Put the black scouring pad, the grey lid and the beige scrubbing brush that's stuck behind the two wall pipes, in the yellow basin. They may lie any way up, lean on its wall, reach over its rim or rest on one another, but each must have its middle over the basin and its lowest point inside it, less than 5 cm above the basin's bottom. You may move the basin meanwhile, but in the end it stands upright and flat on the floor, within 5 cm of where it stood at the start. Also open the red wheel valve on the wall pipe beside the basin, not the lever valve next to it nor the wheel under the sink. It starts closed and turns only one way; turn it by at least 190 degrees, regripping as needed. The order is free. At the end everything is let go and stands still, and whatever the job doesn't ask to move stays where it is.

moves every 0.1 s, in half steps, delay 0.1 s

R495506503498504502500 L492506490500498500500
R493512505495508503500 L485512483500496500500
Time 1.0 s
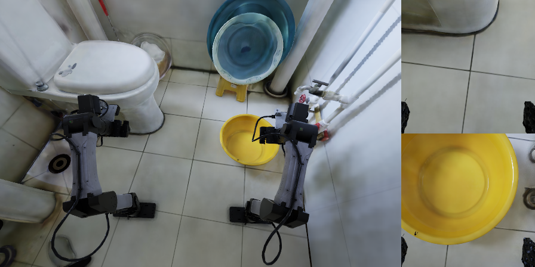C559 R576669347502590544600500495094 L412668354503588548600498497094

R484528511491520506500 L470522464502492500500
R477542516486530508500 L457524447506490501500
R481538513488528508500 L466512455510494502500
R483542517486538508500 L469510458512498502500
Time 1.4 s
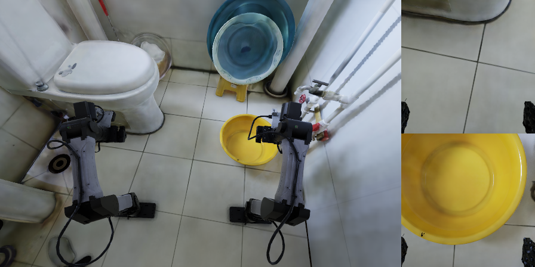C559 R572672348502592539599502489094 L406673348500590545600498505094

R482544521486544508500 L467516459510498500500
R482538519489538506500 L473518469508500500500
R482546521486542508500 L472518464508500500500
R482548521486546508500 L470518462510500502500
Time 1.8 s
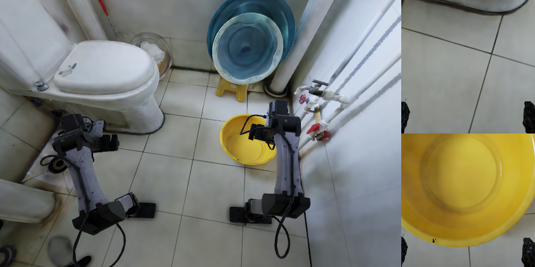C559 R568679350504595531596505474094 L400677341496589545599498512094

R483540517489538506500 L476514467510500500500
R478546518487540506500 L474516463510500502500
R478548518484546507500 L470518462512502502500
R481540515487538506500 L478518467510502502500
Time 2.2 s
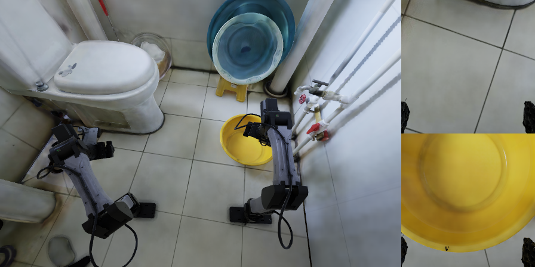C559 R565684353505597524591506459094 L394680335494588546599498517094

R479546516485540505500 L476518465510502502500
R477544516484544507500 L474518465512504502500
R479536512489536504500 L477516469510504502500
R477540516487540506500 L476518467509504504500
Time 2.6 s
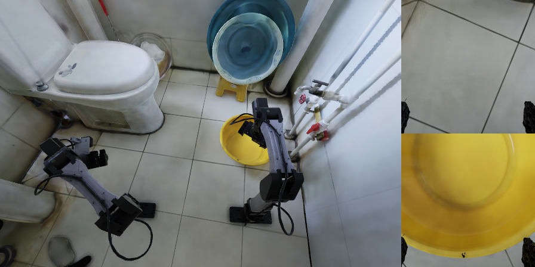C559 R561692356504599514581505441094 L386685326490588546597497526094

R472540517486544508500 L474518465511506504500
R475534514489536506500 L479514470509502504500
R470540517488538508500 L476516465509502504500
R464540518488540510500 L476516465511504504500
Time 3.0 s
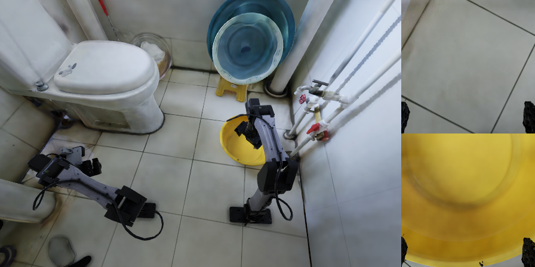C559 R558699359504600505569501428094 L380689318487588546595498531094

R469532513490532510500 L478514467510502502500
R468550508490526508500 L482512466510504502500
R469560502495522507500 L482508466510506502500
R470566496493518507500 L485508463510502502500
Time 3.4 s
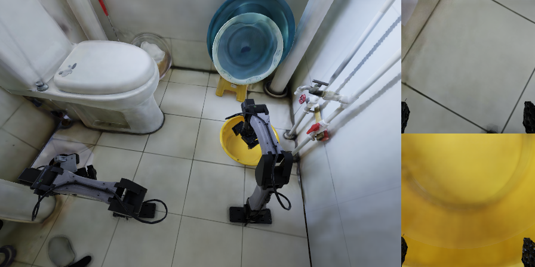C559 R554706362501600502558500418094 L375691310483587547593499536094

R468580488493512505500 L487510459508502500500
R466582487495508503500 L492508456508502500500
R466576486497506504500 L496506458509502498500
R457556482 L497502453508500500500
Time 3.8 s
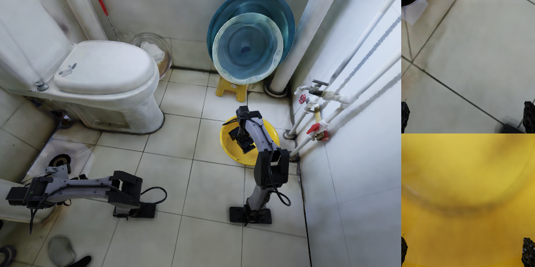C559 R551718360500600498554498416094 L369693300477586546591502542094

R449540478 L499498449510500500500
R455526479 L505494462510500500500
R458510476 L507494461510502500500
R460498474 L506494456512500500500
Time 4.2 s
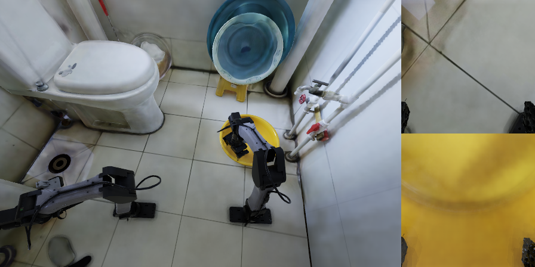C559 R545725358500600498554498416094 L366695290473586544588503548094

R469494472 L508494467512500500500
R478482474 L507500463513498498500
R492472480 L505504460514500499500
R497472483 L506502469515498497500
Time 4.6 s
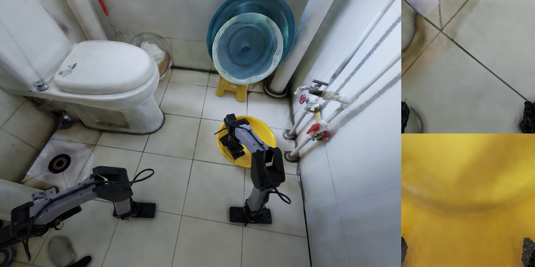C559 R540726357500600499553499415094 L364697279470585543586504551094

R506446487 L505506464515498497500
R517420495 L503506464514498501500
R518418493 L502502470514498501500
R524412490496498499500 L500506467514496501500
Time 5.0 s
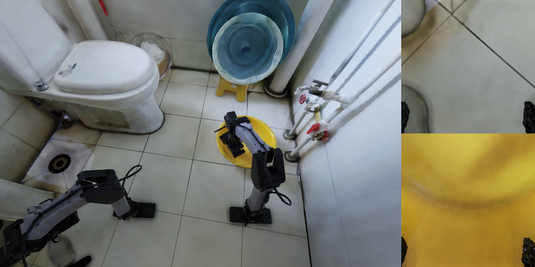C559 R540721359499600502552502415094 L364701269470585543583501556094

R532412482493496497500 L494506466512496502500
R532412482493494497500 L492506464511496504500
R536424492498486491500 L488512453511494506500
R541444499499476486500 L486516444509492508500
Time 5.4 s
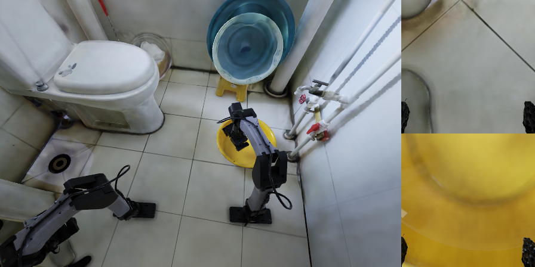C559 R542709363498600506553506415094 L364705262470585544580498560094

R546466515504466478500 L482520436509490508500
R551482530509460473500 L480520433508490510500
R554496539510456467500 L481516439508492510500
R553496555517454464500 L481514448508492510500
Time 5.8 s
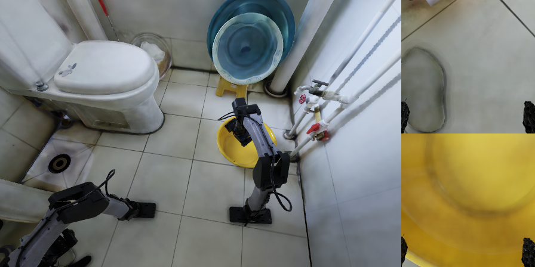C559 R547704366503599511565507424094 L362711250466584542576497565094

R553496567519454461500 L482512454508492510500
R555494573522456459500 L482512456508492510500
R557492574520458457500 L483512462509494508500
R559490574519458455500 L482512468509494508500
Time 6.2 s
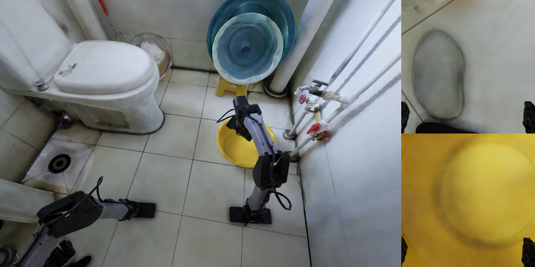C559 R552703374513596523580503440094 L360715241463584541572498569094

R560488572515460452500 L480514476509494508500
R560488572515462450500 L481516480509494508500
R562482571514464448500 L481516482509494508500
R562478569514466446500 L481516482509494508500
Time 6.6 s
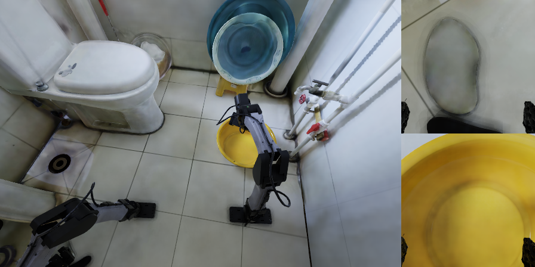C559 R558701384525590536590492457094 L358720235461583539571499571094

R565476565511468443500 L479514490509494506500
R566474563509470441500 L478516498509494506500
R566472559505474438500 L479516504511494506500
R567468555504476438500 L480518510511494504500
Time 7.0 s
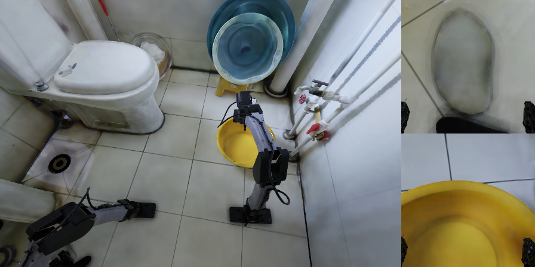C559 R565697393538580547592473471094 L356724232459583537570502572094

R568464551502480437500 L483524517514494503500
R568462549502484435500 L483528525516494501500
R569458543500488435500 L484530534518496501500
R568456539498490435500 L483528536518498501500
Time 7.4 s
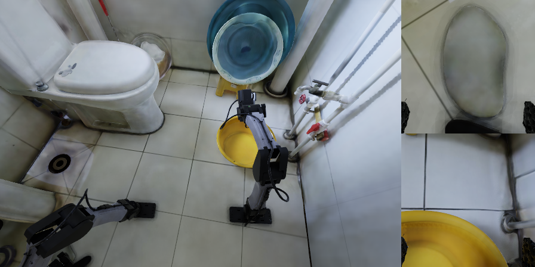C559 R573693400551567554585450482094 L354727231457583535568504573094

R569452533494494434500 L488520532516498501500
R570450529494498434500 L493510529516498501500
R569450523490502435500 L495504528516496499500
R568450517488506435500 L499504528516498499500
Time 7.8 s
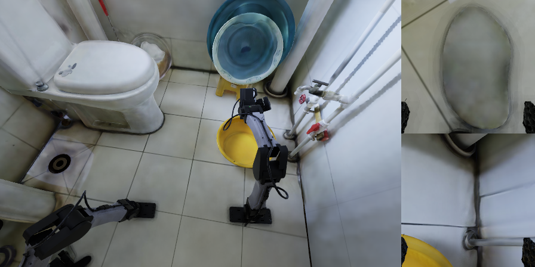C559 R581686404564552556568428488094 L352729231457583535568504573094

R567448511485510436500 L499504528516498499500
R566448504483514438500 L501504529516498499500
R566448496481520439500 L501502527514498499500
R563450489480524441500 L502502521513498498500
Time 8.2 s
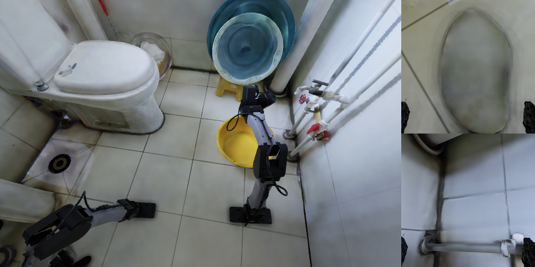C559 R588680407576537554548412493094 L352730232456582537568503574094

R561452481476528445500 L503500515509500498500
R560454475475530449500 L504500509507500497500
R555458469474534456500 L507500507
R549466466474534463500 L505498505
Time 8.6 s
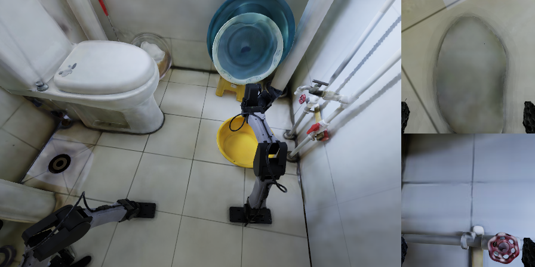C559 R596672405588519543520402502094 L351730234456580540567500574094

R540474469477530469500 L504498503
R534478472480528476500
R527484473485524481500
R525490476486524485500
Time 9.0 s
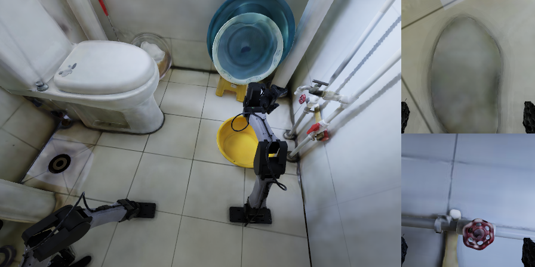C559 R601668402594509531506401511094 L352730235457580541567498574094

R522496478486522487500
R522500480488520490500 L499498496
R520498481490518490500 L499498496
R520498479489518492500 L499498496
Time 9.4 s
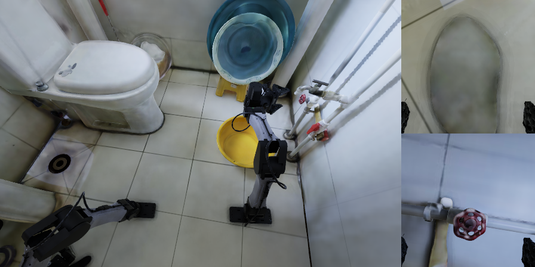C559 R602666400597506525501401516094 L352730235457580541567498574094

R517504485491514494500 L499498496
R514510488495512495500 L499498496
R512512492496508497500
R509514494496508497500 L499498496
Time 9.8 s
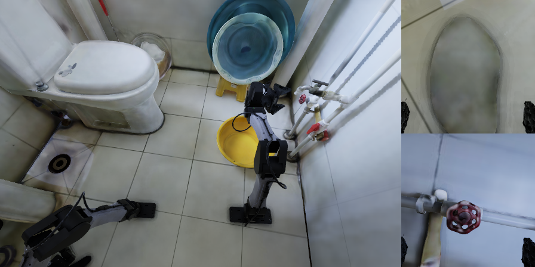C559 R603664398598503520499402520094 L352730235457580541567498574094

R509514496498506500500
R509514496498506500500
R509512498
R504510499
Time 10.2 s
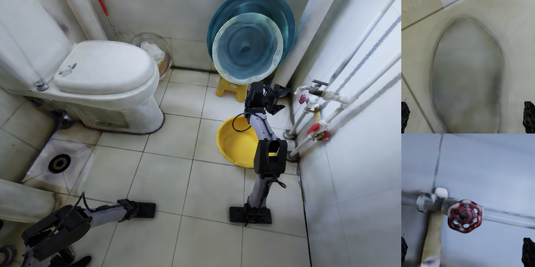C559 R604665398598503518499402521094 L352730235457580541567498574094

R502504498
hold
hold
hold
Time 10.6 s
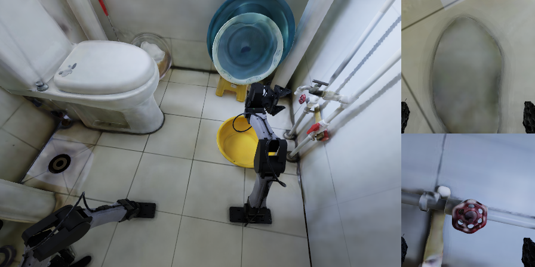C559 R605666397598503517499402522094 L352730235457580541567498574094

hold
R518494499502506498500 L495506505500506500500
R535492498503512496500 L486510512500512500500
R563490500501522496500 L478516520500516500500
R581484501501526496500 L472520529498518500500
R565474502503520496500 L479518525498514502500
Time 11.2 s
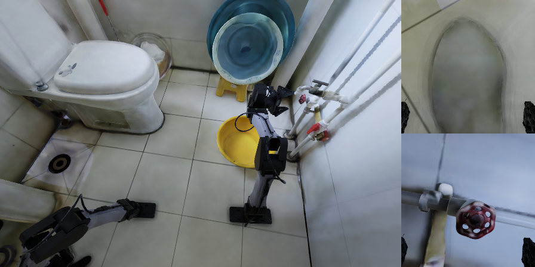C559 R611668397599502510499402522094 L350731236459580544570497571094

R557468498505518497500 L480520521498508502500
R551470501504516499500 L479524516495504503500
R542472506504512499500 L479528514495502503500
R536480503500510500500 L481534513
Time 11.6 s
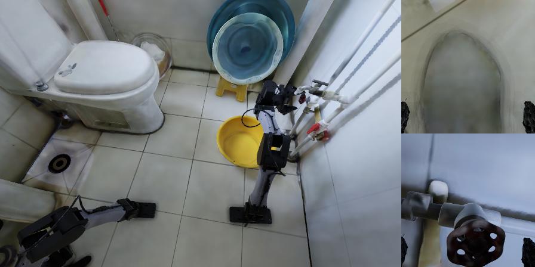C559 R620667397600500500500402521094 L348733240462580546574496568094

R520488502496506499485 L487536506
R507490505494502499485 L489536504
R499490506496498501476 L489534502
R499486506498498500484 L489534504
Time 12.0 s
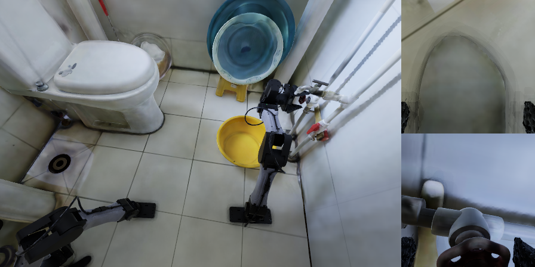C559 R625666397600500495501402520077 L346736242462580546574497567094

R499486506500498500481 L489534504
R499486506500498500489 L491532504
R499490504498498500487 L493526503
R499496504496498501492 L493522503
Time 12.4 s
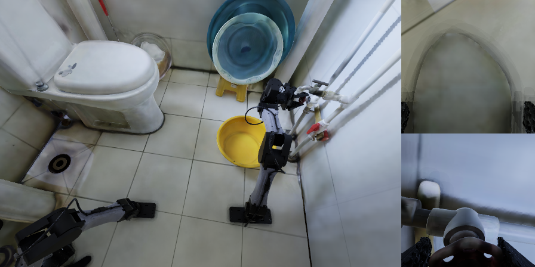C559 R625665397600500495501402519053 L345740242462580546574497567094

R499498504496498501488 L493518503
R499502504496498501492 L495516503
R500502502498498500491 L495516503498498502495
R500502502498500500491 L497516504498498502495
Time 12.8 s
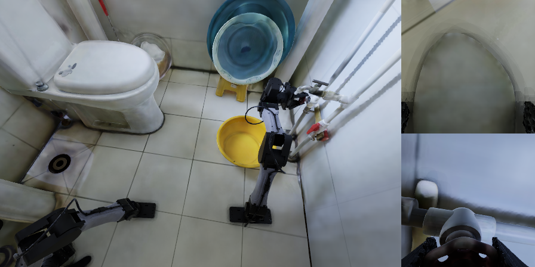C559 R625664397600500495501402520046 L345740242461580546574498567094

R500502502527500499491 L497516504498498502482
R500504502553500498490 L498512502498498502484
R500502502598500496490 L501510504500498498485
R500502502629500496490 L503508505500500498487
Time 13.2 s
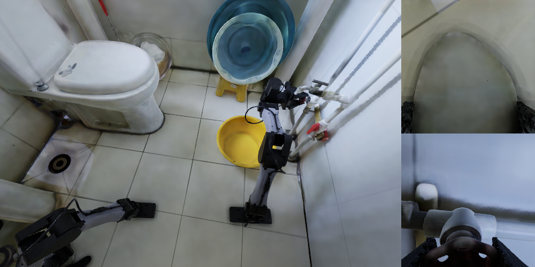C559 R625664397600500495500400508046 L344741242460580545574499568082

R500502502652498494490 L507492505498500498487
R500504502662498494490 L509478508498500498487
R500504502668498493490 L518450512
R498504502672498491490 L528424515
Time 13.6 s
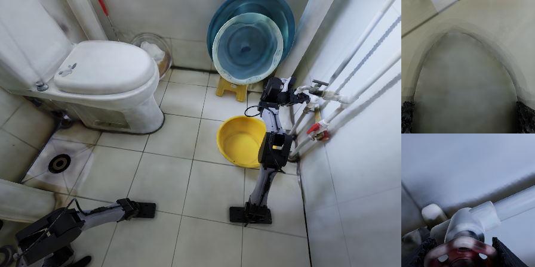C559 R626664398600501495498416445047 L344741242460580545574499568081

R498504502674498492490 L535402519
R498504502672498491490 L537396519
R498504502633498494490 L534420516
R498504502621498494490 L534432514
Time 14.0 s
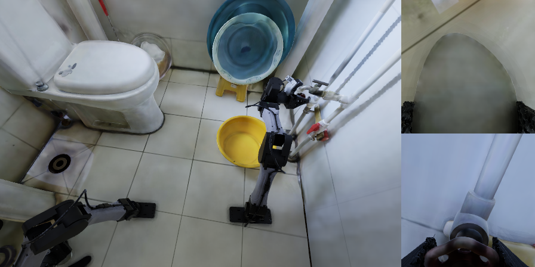C559 R626664398600501495496469405047 L346732244459580544574500568081

R497504504611498494490 L530436512
R497504504603498495490 L529432507
R497504504586498496490 L524434502
R497504504578498496490 L520438500
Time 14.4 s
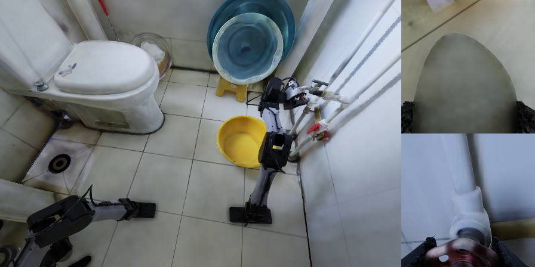C559 R626664398600501495495526404047 L350726248462580546573496568081

R497504504570498497490 L519442497
R497504504564498498490 L517442497495502503490
R497504504560498497490 L515442495495502505490
R497504504555498498490 L515442495493502505490
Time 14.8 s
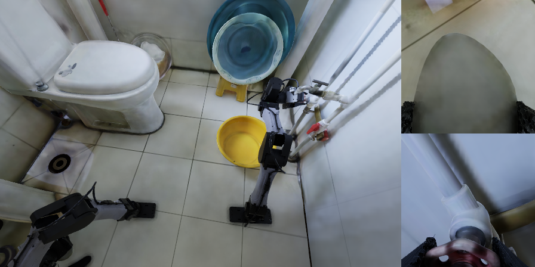C559 R626664398600501496496553415047 L352723249462580547573495568081

R497504504551496497490 L515444497493502505490
R497504504543498498490 L515446497493504505490
R497504504574496496490 L511452494493504505490
R497504504611496494490 L509458494493502505490
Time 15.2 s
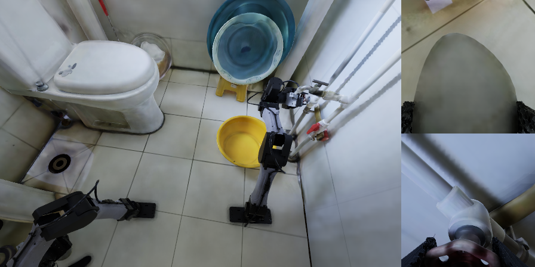C559 R626663399600501496497574433047 L352720249462580547573495568081

R497504504642496494490 L509462494493502505490
R497504504658496493490 L509462494493502505490
R497504504646496493490 L510462492493502505490
R497504506629496494490 L507466493495502505490
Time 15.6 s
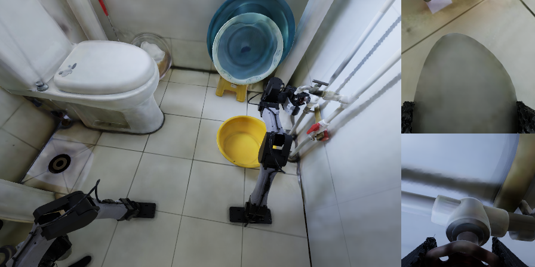C559 R626663398600500495499599488046 L353719249462580546573496568081

R497504506588496496490 L505480497
R497502506555496498490 L504494501
R497502506529496499490 L504502503
R497502506514496499490
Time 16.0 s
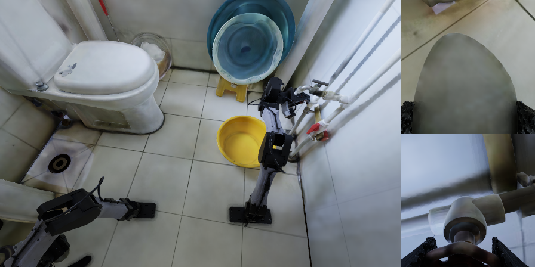C559 R626663398600500495502596529047 L354715248461580545574498567081

R497502506506496499490
R497502506
R497502504
R499502504
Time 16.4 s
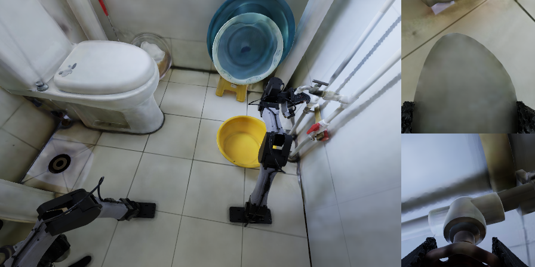C559 R626663398600500495502594534047 L354715248461580545574498567081

hold
R499502504
hold
hold
hold
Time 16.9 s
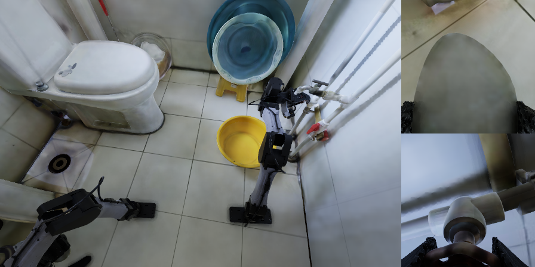C559 R626663398600499495502594535047 L354715248461580545574498567081

hold
hold
hold
hold
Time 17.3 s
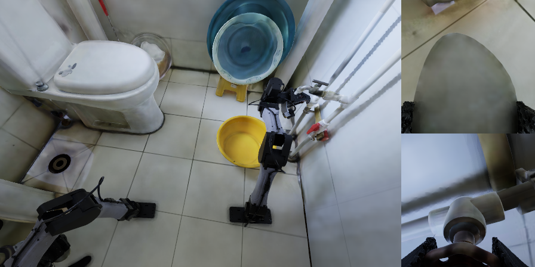C559 R626663398600499495502593536047 L354715248461580545574498567081

R500502502498498500514 L502498511500502500490
L504494521500504500490
R498502502498498502525 L513486549500510500490
R497492493500504500515 L523478573500516500490
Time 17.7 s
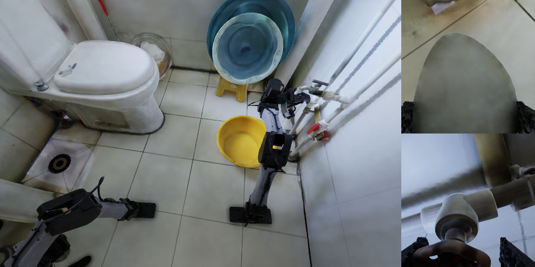C559 R626664399600499499501594535062 L354715249461580545574498567081

R498492489500506500508 L525478576500516500490
R490490488502504500515 L527476582502516498490
R482490488502502500514 L533478587505518497490
R474490489502500500508 L538478601505520495490
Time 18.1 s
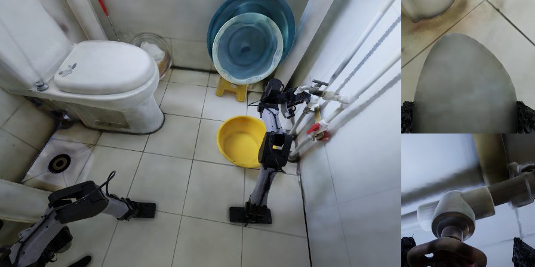C559 R626665400600500500500594534083 L356711258463581546579501561081

R474490489 L532482577505514495490
R462482487500496500500 L533482575505512495490
R452474483498494498500 L534482580507512493490
R442472481496490499500 L539480597507516493490
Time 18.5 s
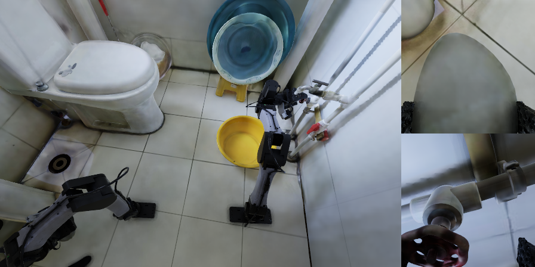C559 R623667401600500502499595531087 L359708268466581549584503553081

R454470485500494498500 L533484575507510493490
R462470487500494498500 L533484573508510491490
R472472485498496498500 L534484578508510491490
R471470482496496499500 L539480597508514491490
